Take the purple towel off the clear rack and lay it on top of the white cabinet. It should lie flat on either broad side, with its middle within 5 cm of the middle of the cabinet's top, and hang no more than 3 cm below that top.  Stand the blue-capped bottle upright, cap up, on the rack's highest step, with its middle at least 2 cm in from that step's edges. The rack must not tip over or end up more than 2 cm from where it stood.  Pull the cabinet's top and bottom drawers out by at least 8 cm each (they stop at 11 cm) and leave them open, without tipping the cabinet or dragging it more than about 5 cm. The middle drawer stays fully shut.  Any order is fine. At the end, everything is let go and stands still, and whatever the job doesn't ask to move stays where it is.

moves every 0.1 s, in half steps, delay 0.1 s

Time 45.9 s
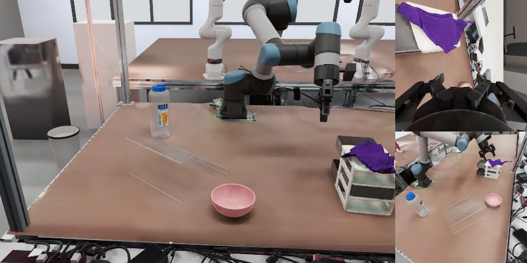C523 R591592484488584446469446422085

R196480562512556481500
R274488555507542485500
R228484587510552481500
R295490573507540485500
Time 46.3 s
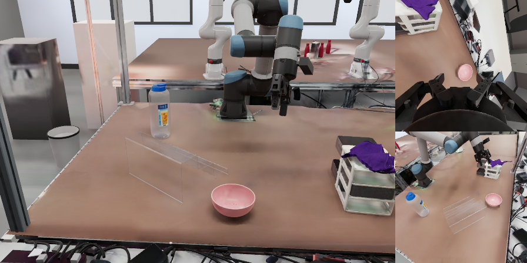C523 R558589489484587453450451428085

R246488611508554479500
R306492590506542482500
R260490632506556476500
R318494607504544482500
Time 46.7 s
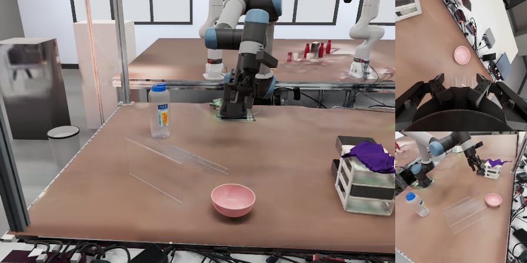C523 R530586499482589458434458438085

R280492652504556476500
R335496622504544482500
R305496666502556476500
R290496707500568472500
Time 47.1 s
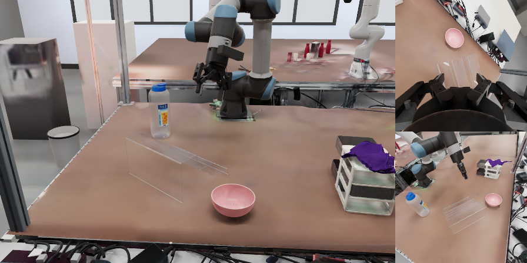C523 R505585514481591463419464453085

R330500674500558476500
R326500708498566474500
R338504727496572472500
R378504684496558478500
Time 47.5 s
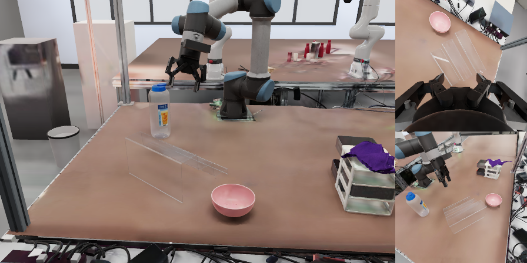C523 R483584537481593468407473476085

R384508703494564475500
R398510710492566475500
R407512723490570473500
R421514724488572473500
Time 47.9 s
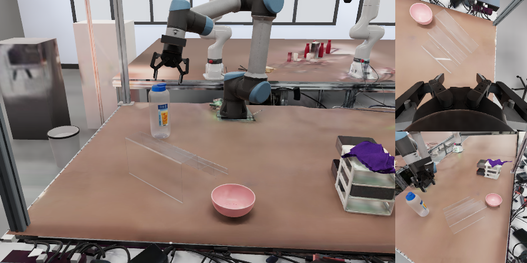C523 R467583561482594470402482502085

R440516712488570475500
R458518687488564477500
R473518656488556481500
R483516623489544483500
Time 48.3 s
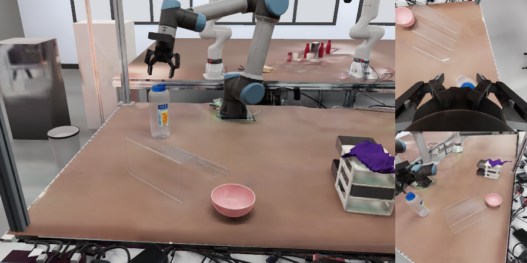C523 R459584587483594471405493531085

R490514588493532487500
R495512556495520492500
R499510532497512494500
R501508516498506496500
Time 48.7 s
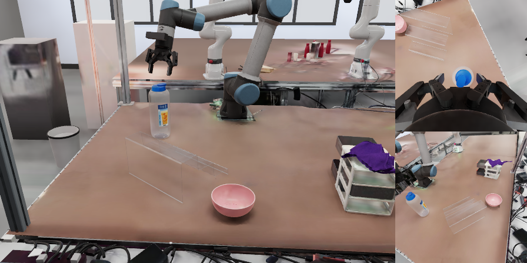C523 R457585599483594470411499545085

R501508508
R502508504
R502508502
R502506502
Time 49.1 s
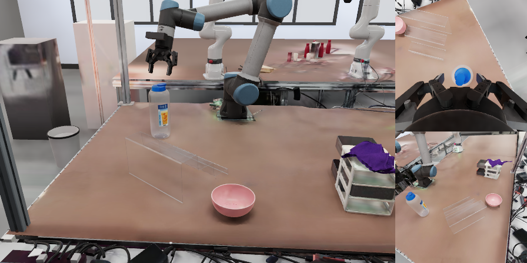C523 R457586600484594470411500546085

R502504500
hold
hold
hold
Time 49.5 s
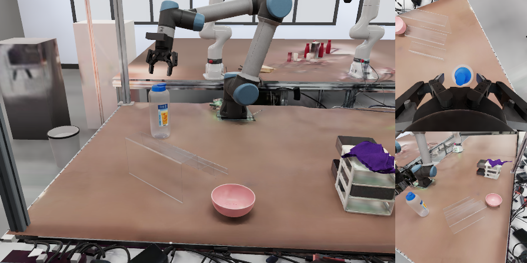C523 R457586600484594470412500547085

hold
R496510502
R492520503
R490530505
R488536505
R488540505
R490540503
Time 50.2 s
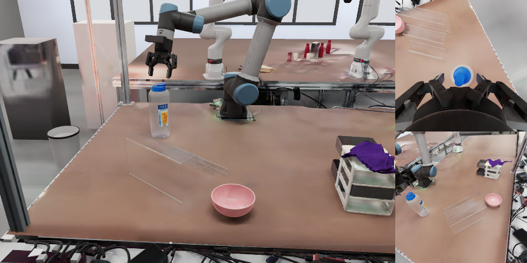C523 R456589601485594470412501547085

R492532503
R494532501
R496530502
R496528502
